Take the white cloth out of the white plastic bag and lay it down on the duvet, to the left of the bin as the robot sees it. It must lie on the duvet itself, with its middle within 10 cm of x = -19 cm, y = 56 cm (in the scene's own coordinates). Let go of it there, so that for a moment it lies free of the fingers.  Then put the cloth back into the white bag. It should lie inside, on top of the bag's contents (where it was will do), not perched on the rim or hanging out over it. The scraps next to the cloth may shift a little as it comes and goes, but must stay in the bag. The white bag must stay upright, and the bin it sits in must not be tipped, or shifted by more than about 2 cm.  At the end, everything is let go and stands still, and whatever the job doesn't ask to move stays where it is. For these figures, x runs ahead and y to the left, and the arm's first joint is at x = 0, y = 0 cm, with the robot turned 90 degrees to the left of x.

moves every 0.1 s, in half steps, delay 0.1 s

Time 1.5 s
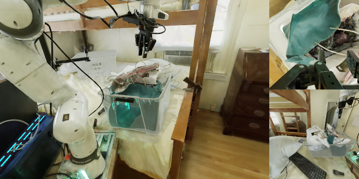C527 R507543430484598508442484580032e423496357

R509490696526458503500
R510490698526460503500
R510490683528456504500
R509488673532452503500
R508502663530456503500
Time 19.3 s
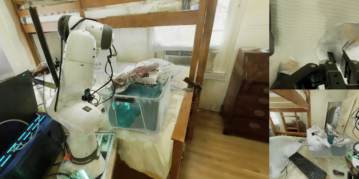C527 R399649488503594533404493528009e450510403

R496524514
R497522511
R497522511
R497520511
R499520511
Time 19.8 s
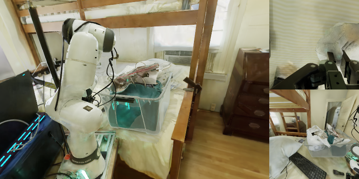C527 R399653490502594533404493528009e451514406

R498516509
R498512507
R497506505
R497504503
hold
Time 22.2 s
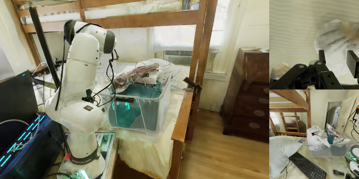C527 R396653491502594533405492529032e451515408

R519472480
R517486480
R516492483
R511492488
R506494494
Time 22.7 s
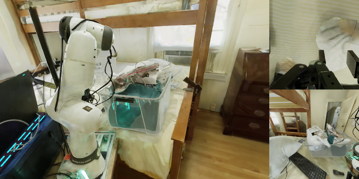C527 R398649489503594533404493528032e450511404

R499494498
R496496501
R494498502
R494500502
R496500501
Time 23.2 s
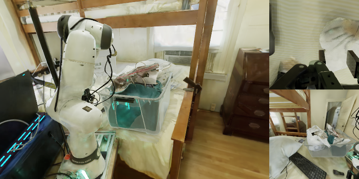C527 R399649488504594533404494528032e449510402

R496502501
hold
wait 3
R498516509500498500500
R498528513500496500500
R497536518
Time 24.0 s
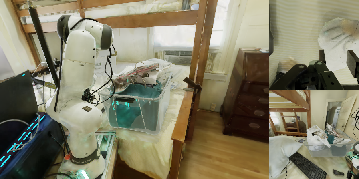C527 R399649488503594533404494528032e450511403

R493532519
R489532524
R487528525
R489528526
R489528526
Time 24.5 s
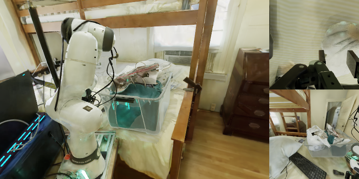C527 R399653489503595532404494526032e451513406

R491528526
R490530524
R490524522
R489520520
R491514519
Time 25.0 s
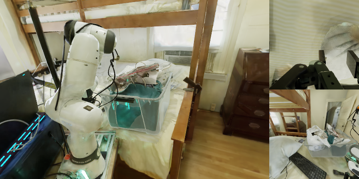C527 R399656490502595532403494525032e451515408

R491510517
R493508517
R493508517
R494510514
R497508509
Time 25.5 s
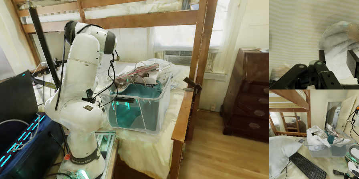C527 R398657491502594533403493525032e451516409

R501508504
R504506501
R506506498
R505504496
R505504496
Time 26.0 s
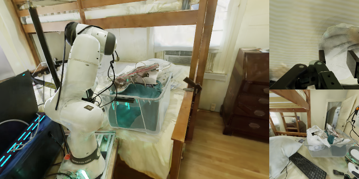C527 R397657493502594534404492526032e451517411

R505502496
R503502497
R503502497
R503502497
R503502497
R503502497
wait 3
R501500498498498501468
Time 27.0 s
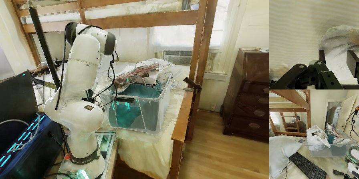C527 R398657492503594533404493526032e451517411

R501500498498498501468
R501500498498498501471
R501502498498498501480
R501502496498498501488
R496502495498498501491
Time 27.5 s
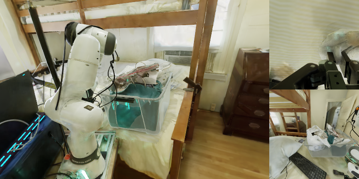C527 R398657493503594534404494527010e451517411

R496502495499498502491
R496500495499498502491
R496500495
R496500495
R497500497
R497500497
R497500497
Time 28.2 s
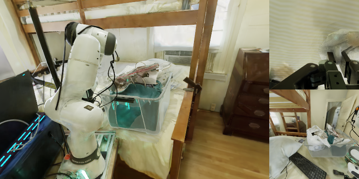C527 R398658493503594533404494526010e451517411

R497500497
R497500497
R497500497
R497500497
R497500497
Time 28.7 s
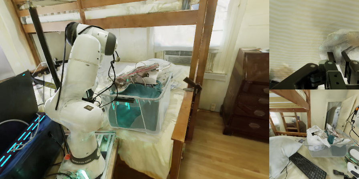C527 R398658492502594533404493526009e452517410

R497500497
R497500497
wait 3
R500480500
R500460500
R502424501499500498491
R508388506501500496491
R519342513502502493491
R527312515503504491491
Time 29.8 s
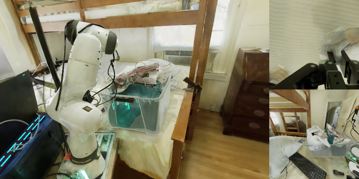C527 R395651491497596528404489527009e452514406

R535298510504504486491
R539296503503502482491
R544330499502502479491
R543366495504502478491
R539416497504502478491e323468384
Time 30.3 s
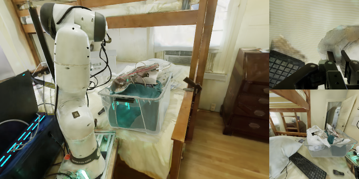C527 R395618493493596526405485529009e445500384

R534394500504502478491e316486382
R533354507504502480491
R531310513505502482491
R533280519506502486491
R536272514503502489491
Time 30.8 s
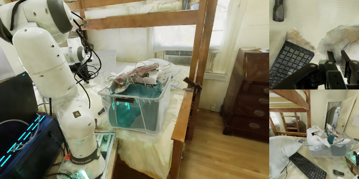C527 R401602492498597523405491531009e422497368

R553282511500502492491
R567296509496502495491
R590318508495502497491
R606334512492502500491
R629360513490502501491
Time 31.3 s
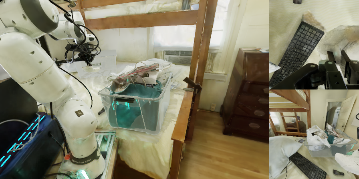C527 R414569493501598521406494533009e417497360

R647380516490502501491
R663408520489502499491
R670426522489502499491
R674446522489500499491
R675458524490500501491
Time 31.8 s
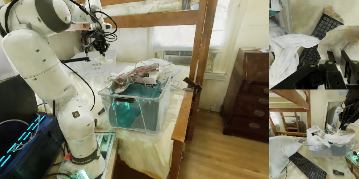C527 R443556495499599515407494536009e426496366

R677464524490500501491
R678468523489502499491
R681468525491502498491
R681468526491502498491
R679474525487502500491
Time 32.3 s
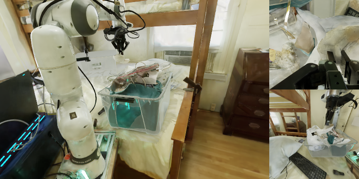C527 R478556498497600508407495537009e448499378

R677480524484504503491
R649502524484504503491
R624522523487504504491
R584528521490502501491
R555522515493502498491
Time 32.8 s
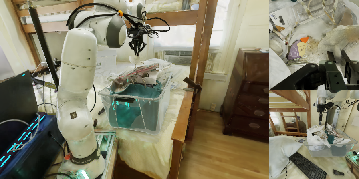C527 R502561500493600499408493538009e466507388

R532496509494502494491
R521476502497504490491
R520464498497504489491
R522460496498504488491
R521462494498504488491
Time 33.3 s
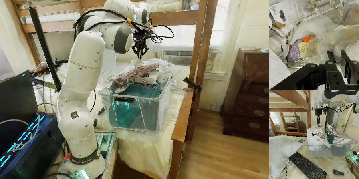C527 R505567502489599498407491537009e471511393

R523466493497504489491
R517470495497504490491
R512480498498504492491
R504490501
hold
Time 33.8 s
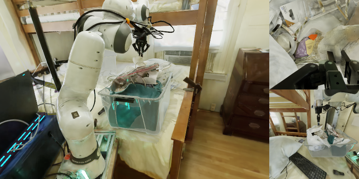C527 R507562501495600496407496537009e470511393

hold
R500504500
R500504500
R500504500
hold
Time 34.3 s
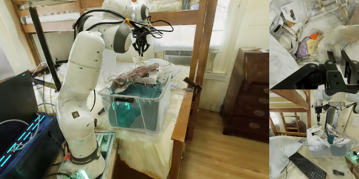C527 R507562501495600496408497539010e470512394

hold
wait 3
R499530502
R499558504
R499584511504500501491
R501600516506502500491
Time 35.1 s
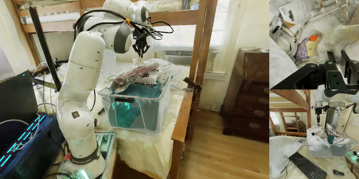C527 R507566501494600495408497538010e470512394

R497600524513502502491
R490594530520502502491
R490564522518502503491
R482554522525502505491
R477542522529502506491
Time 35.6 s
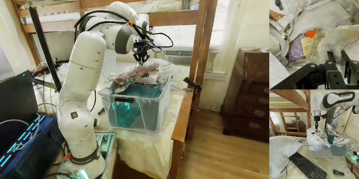C527 R507584508494600503408493538010e472512392

R476540518531502505491
R477534507528500502491
R479528500525498501491
R483522499523496499491
R487516498520496498491
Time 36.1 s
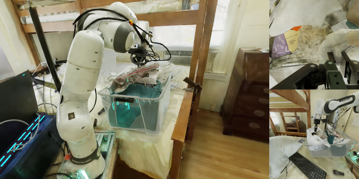C527 R504591512491598517409485538010e472510388

R489516497518496499491
R489516499516496499491
R489518499516496499491
R489518499515496500491
R491516497513496500491
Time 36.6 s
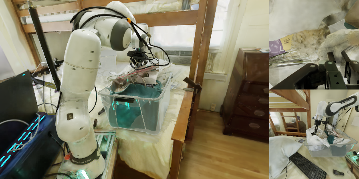C527 R503593514492596525409483537010e470508386

R493514496510496499491
R494512494508496500491
R494512494506496500491
R494512494507496502491
R494512494505496503491
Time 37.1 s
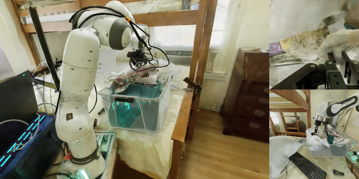C527 R502593514492596527408482536010e469507385

R496510493
R496508495
R497506497
R497506497
R498504499
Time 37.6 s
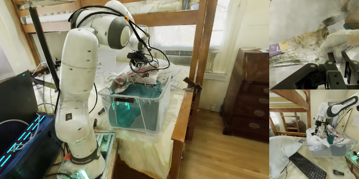C527 R502594514491595530408481535010e469506384

R499504498
hold
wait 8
R501502502500500500523
R501502502500500500523
R501502502500500500522
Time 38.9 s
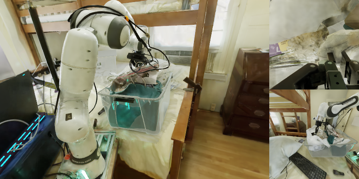C527 R501594513491595529408481534014e468506384

R503498503500500500513
R506490505502500499505
R506488506
R506490505
R504490505
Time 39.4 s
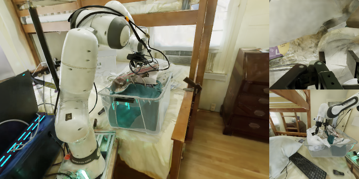C527 R501596513491595529408481534032e469506384

R501492504
R501492504
R499496502
hold
R508458485495500504500
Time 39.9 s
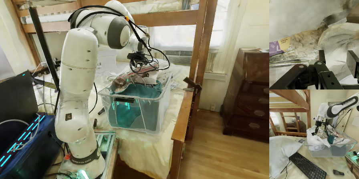C527 R502594514492595530408481534032e468506384

R520414469492498507500
R532376455488498508500
R538352445488498508500
R536348441488498508500
R532350440486498510500
